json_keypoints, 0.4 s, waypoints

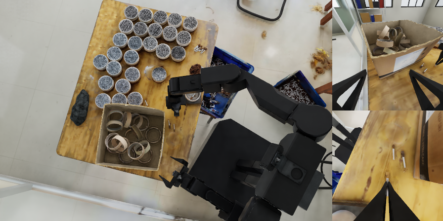R 476 -41 22, -33 42 -85, 82 57 -3, 3. L 366 231 137, 93 1 -37, 0 -100 -1, 99. Camera 405 178 1413, 9 -14 -99, -85 -53 0
{"right": {"points": [516.0, -91.9, 123.4, 467.0, -48.1, 22.4, 485.8, -34.9, 21.6]}, "left": {"points": [254.7, 230.2, 181.0, 366.5, 171.3, 136.7, 366.1, 290.5, 137.5]}}

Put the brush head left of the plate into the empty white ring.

{"right": {"points": [494.9, -182.6, 173.6, 453.4, -135.2, 70.9, 470.4, -124.6, 70.9]}, "left": {"points": [255.5, 228.7, 183.0, 367.4, 169.7, 138.7, 367.0, 289.0, 139.5]}}
